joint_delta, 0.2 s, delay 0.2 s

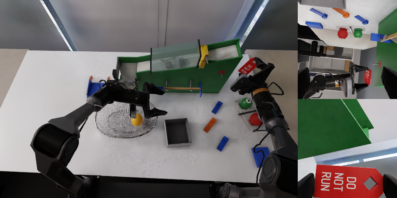R joints -15 93 -54 -40 -29 -39, 477 -372 273, 98 2 -19, 18 -29 94, 86. L joints -23 103 -67 -80 57 -76, 329 -18 212, 6 -90 -44, 99 12 -10, 95. Camera 3 0 875, 46 5 -89, 6 -100 -2

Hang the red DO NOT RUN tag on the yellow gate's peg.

R492419610432385459489 L500500500500500500501
